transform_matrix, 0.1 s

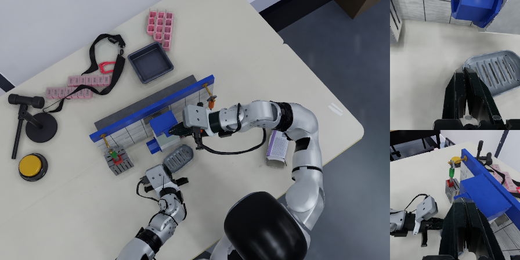R 326 -2 249, 47 78 -41, 85 -52 0, 0. L 313 55 32, 76 -35 -55, -26 -94 23, 2. Camera 80 115 1139, 23 -17 -96, -59 -81 0
right matrix: 0.215 0.854 0.474 0.326 0.351 -0.521 0.778 -0.002 0.912 -0.001 -0.411 0.249; gripper: 0.000
left matrix: 0.599 -0.258 0.759 0.313 0.034 -0.938 -0.345 0.055 0.800 0.233 -0.553 0.032; gripper: 0.002

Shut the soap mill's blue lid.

right matrix: 0.220 0.852 0.475 0.326 0.360 -0.523 0.772 -0.003 0.907 0.001 -0.422 0.246
left matrix: 0.606 -0.242 0.758 0.338 0.045 -0.941 -0.337 0.055 0.794 0.238 -0.559 0.025; gripper: 0.000
